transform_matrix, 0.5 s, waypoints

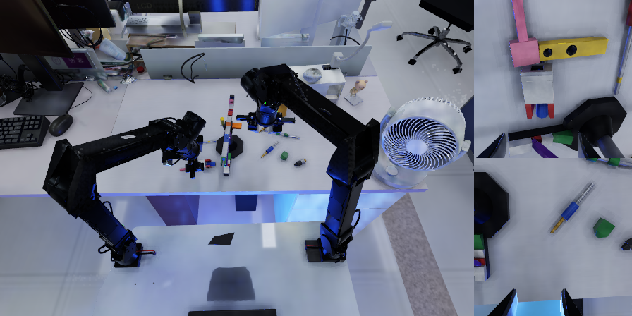R 328 -116 178, 20 -2 -98, -11 -99 -1, 31. L 297 97 83, 31 -16 -94, 95 2 31, 50. Camera -195 -25 835, 54 0 -84, -3 -100 -1
right matrix: 0.972 -0.114 0.204 0.328 -0.113 -0.993 -0.016 -0.116 0.205 -0.008 -0.979 0.178; gripper: 0.031
left matrix: 0.030 0.950 0.312 0.297 0.986 0.023 -0.164 0.097 -0.163 0.313 -0.936 0.083; gripper: 0.050

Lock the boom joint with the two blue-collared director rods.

right matrix: 0.972 -0.115 0.205 0.328 -0.114 -0.993 -0.015 -0.116 0.206 -0.009 -0.979 0.179; gripper: 0.032
left matrix: -0.006 0.953 0.302 0.296 0.991 0.047 -0.127 0.103 -0.135 0.298 -0.945 0.077; gripper: 0.051
